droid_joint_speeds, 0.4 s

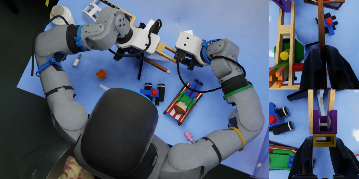R joints -74 -49 57 9 29 38 66, 312 -66 130, -1 49 -87, 100 -2 -2, 20. L joints -84 59 -49 -21 -26 68 -81, 248 52 208, -4 -46 -89, -100 7 2, 8. Camera -14 -32 1008, 20 8 -98, 36 -93 0

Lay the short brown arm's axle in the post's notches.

[0.00, 0.00, 0.00, 0.00, 0.00, 0.00, 0.00, 1.00, -0.38, -0.33, -0.49, 1.02, -0.03, -0.64, -0.01, 1.00]
